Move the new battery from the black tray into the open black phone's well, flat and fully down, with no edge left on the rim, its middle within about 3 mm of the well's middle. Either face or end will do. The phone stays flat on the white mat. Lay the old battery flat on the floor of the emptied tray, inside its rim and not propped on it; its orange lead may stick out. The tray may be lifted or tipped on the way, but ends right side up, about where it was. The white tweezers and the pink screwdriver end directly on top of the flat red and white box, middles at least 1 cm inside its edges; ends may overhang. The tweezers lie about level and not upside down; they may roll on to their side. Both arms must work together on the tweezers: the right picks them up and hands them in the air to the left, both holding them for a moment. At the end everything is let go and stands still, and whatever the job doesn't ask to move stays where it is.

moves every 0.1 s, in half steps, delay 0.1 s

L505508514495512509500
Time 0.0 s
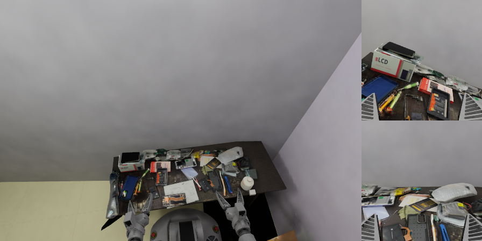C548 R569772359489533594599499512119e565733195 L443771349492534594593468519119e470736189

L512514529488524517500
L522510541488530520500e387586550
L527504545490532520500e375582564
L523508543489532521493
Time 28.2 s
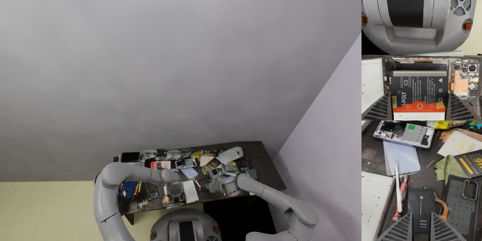C548 R546801382479588542590500544023e630727303 L494808366502599514401504487079e438661329

hold
hold
L499506493
L500512487
L501514484
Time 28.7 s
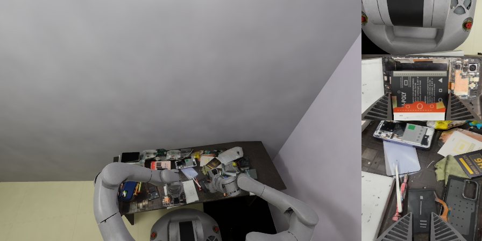C548 R546801382479588542590500544023e630727303 L494809366502599515401504488079e438661329

L502514486499502498500
L500510490
L498510491
L499512493
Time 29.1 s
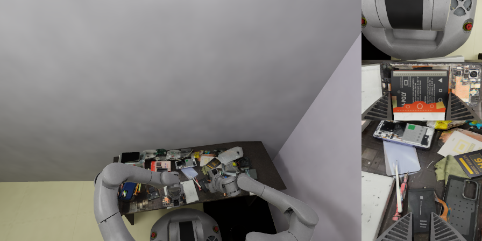C548 R546801382479588542590500544023e630727303 L494810364503599515401505489079e438662330

L498512494
L497508492
L495504491
L496502495
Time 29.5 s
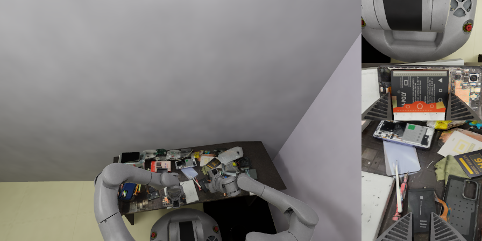C548 R546801382479588542590500544023e630727303 L493812363503599514401505489079e438663330

hold
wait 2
Re510472503
Re519442508
R503478523507500499500e520424512
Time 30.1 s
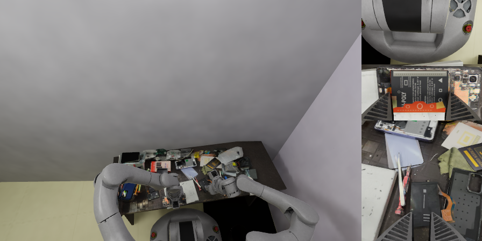C548 R546806377479590538589502545023e632723304 L493812362503599514401505489079e438663330

R502462539511502501500e515420516
R498458540511502501500e511418517
R496454544511500501500e505418519
R493452546512500503500e502418522
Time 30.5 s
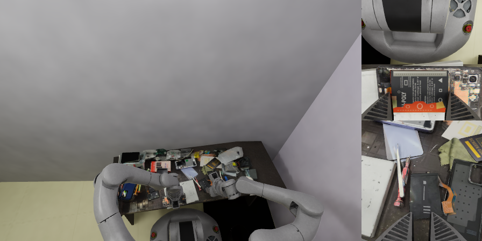C548 R547806376480590538590502544023e634709306 L493812363503599514401505488079e438663330

R493456543511500501500e498422520
R492460542511500501500
R492468532508500501500
R499490511
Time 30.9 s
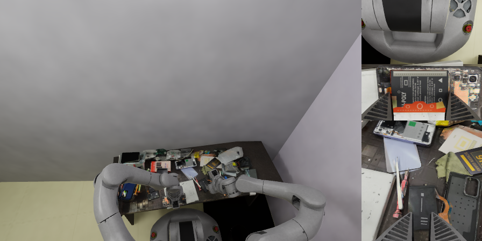C548 R546801382479588543590500544023e634700308 L493812363503599514401505489079e438663330

hold
hold
hold
R474514502500490500500 L500500500500500500514
R447530503500478500500 L500500500500500500508
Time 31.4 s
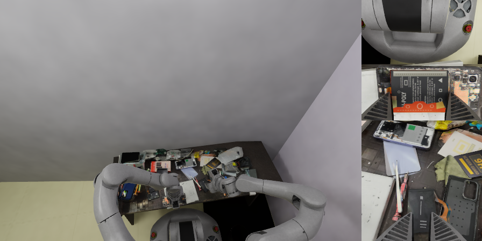C548 R545802382478588542589500546023e633699310 L493812363503599514401505489082e438663330

R434538503500474500500
R454524503500482500500
R468532505500490500500
R471546512500492500500
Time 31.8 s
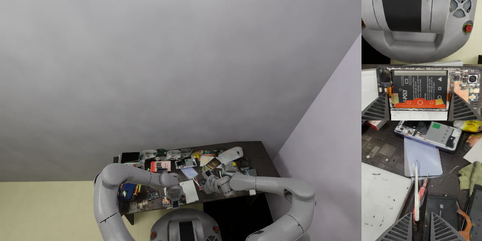C548 R536808383473588539582500557023e629700317 L493812363503599514401505489087e437663330

R479542506 L500490500
R491526502 L500480500
R496510501 L498454504499496498500
R498504501 L496436508496490498500
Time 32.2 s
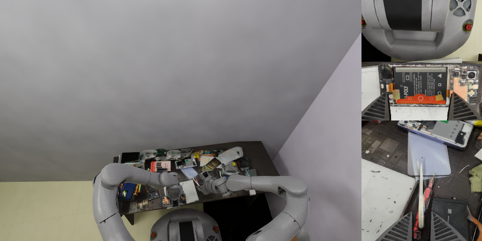C548 R533814384472588538581501559023e626702320 L493808363504599514401505488087e436660328

L497440512496490498500
L492454529494482495495
L489462539489474493495
L491476530494482495495
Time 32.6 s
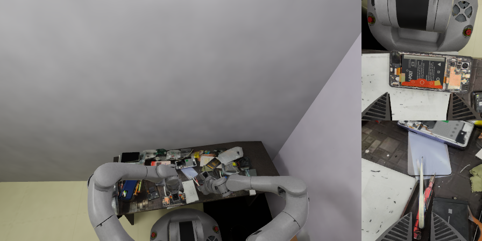C548 R533814384472588538581501559023e626702320 L492798369505599510403508476081e433657325

L493482523494484495493e482512499
L493484523491482495494e483516501
L491486525491480495500
L496494511494488495500
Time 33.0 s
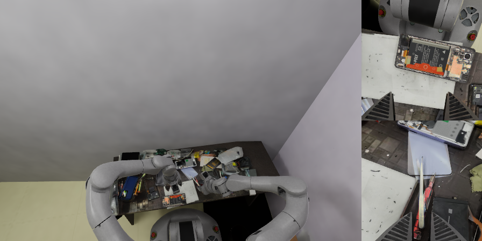C548 R533814384472588538581501559023e626702320 L490794374508599507407510464074e430658325

L496494508495490496496
L499494508495490496500
L497492510495490496500
L498494507495492496500
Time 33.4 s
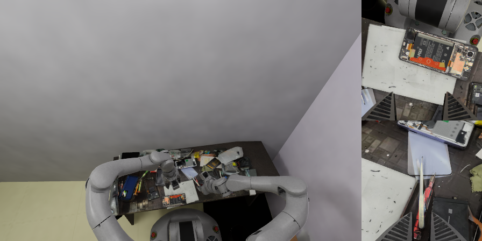C548 R533814384472588538581501559023e626702320 L490792377510599505410511458070e429659325

L499496506496494498500
L500496503496494498500
L500496503496494498500
L500496503496494498500
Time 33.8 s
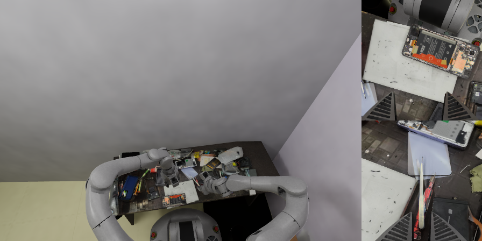C548 R533814384472588538581501559023e626702320 L489791379512599504412512455070e429660325

L500498500496496498500
hold
L502500496
L502500493
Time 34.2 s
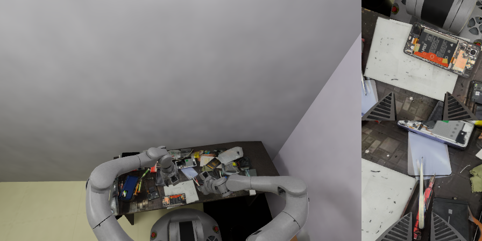C548 R533814384472588538581501559023e626702320 L489791380512599503413512453070e429660325

L502500493
L502502493
L502502493
L502500493
L502500493
L502500493
L502500493
L502500493
L502500496
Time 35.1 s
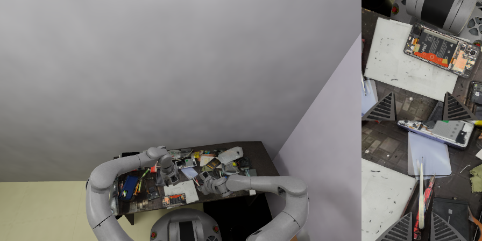C548 R533814384472588538581501559023e626702320 L489791380512599503413512453070e429660325

hold
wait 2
R499500498500500500495
R499500498500500500495
R500500500500500500490
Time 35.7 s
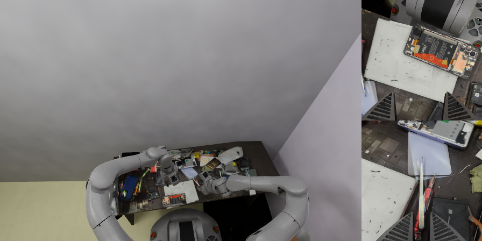C548 R533814384472588538581501559018e626702320 L489791380512599503413512453070e429660325

R500500500500500500491
R500500500500500500493
R500500500500500500495
R500500500500500500495
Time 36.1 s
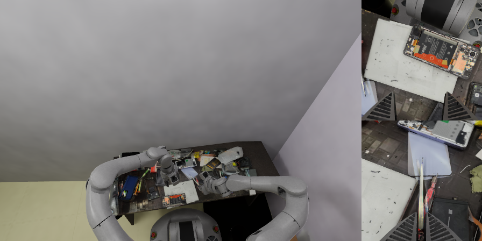C548 R533814384472588538581501559009e626702320 L489791380512599503413512453070e429660325

R500500500500500500495
R500500500500500500505
hold
hold
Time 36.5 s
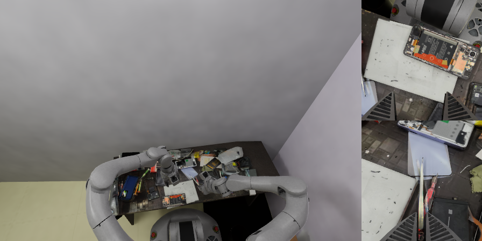C548 R533814384472588538581501559009e626702320 L489791380512599503413512453070e429660326

hold
R500484500 L505502509495486496495
R500468500 L510502520488472491495
R491448505500488500500 L509504528487464490492
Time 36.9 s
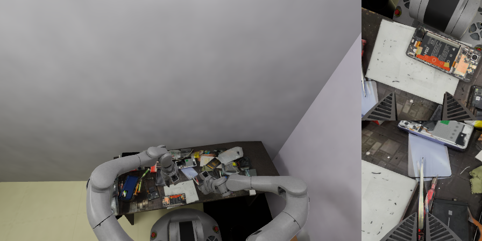C548 R533812384471588538581501559009e626701320 L491791381515599500418513445065e429662326

R480436510501474502500 L508506527487464490493
R475450520504466502500 L508506527487464490492
R473472521504464502500 L508506527487464490493
R471488518503462500500 L508506527487464490492
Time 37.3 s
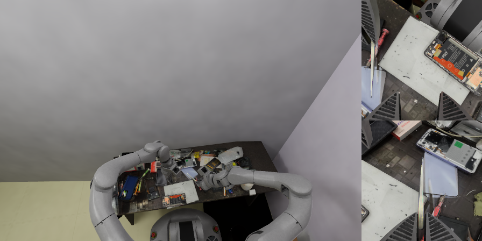C548 R527802386461586532566502575009e626696321 L493791386524597495435513425052e430666329

R471490518501462502500 L507508525485466491493
R469490516501462502500 L505508526485466491492
R471488518501462502500 L508508527487464490493
R481492512500478500500 L502506516494478495500
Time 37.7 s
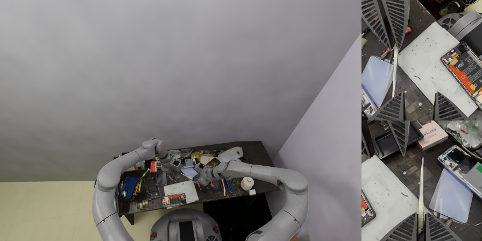C548 R521801389452585521543502590009e622695325 L496791391533594492456508411040e431670330

R480490513501482502500 L501506514495482496493
R477492510501476502500 L505502519492478493495
R477492513502476503500 L503504520491476495500
R486496508501486502500 L499506511496486498500
